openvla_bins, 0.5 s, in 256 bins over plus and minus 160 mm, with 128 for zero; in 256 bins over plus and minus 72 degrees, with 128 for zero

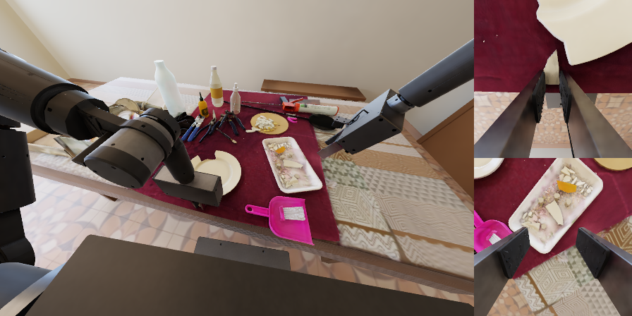R 272 -30 398, -25 45 86, 68 -55 49, 56. L -119 151 432, 0 66 75, 97 17 -15, 15. Base. Head 9 49. Camera 438, 0 -66 -75

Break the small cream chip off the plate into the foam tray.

128 128 128 128 128 128 166 159 88 104 136 150 144 0 128 128 128 128 128
